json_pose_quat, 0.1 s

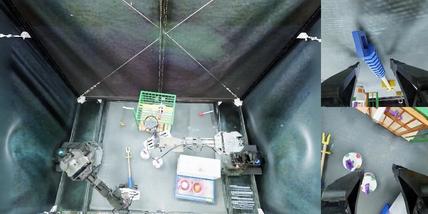R 69 24 206, 32 15 -93, 45 -89 1, 44. L -162 171 21, 42 -4 -91, 7 100 -1, 50. Camera -216 10 1234, 44 -1 -90, 1 -100 2
{"right": {"position": [0.069, 0.024, 0.206], "rotation": [0.038, -0.956, -0.231, -0.178], "gripper": 0.044}, "left": {"position": [-0.162, 0.171, 0.021], "rotation": [0.216, 0.034, 0.976, -0.013], "gripper": 0.050}}

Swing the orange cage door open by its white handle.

{"right": {"position": [0.098, 0.034, 0.207], "rotation": [0.020, -0.969, -0.138, -0.203], "gripper": 0.043}, "left": {"rotation": [0.217, 0.035, 0.976, -0.013]}}
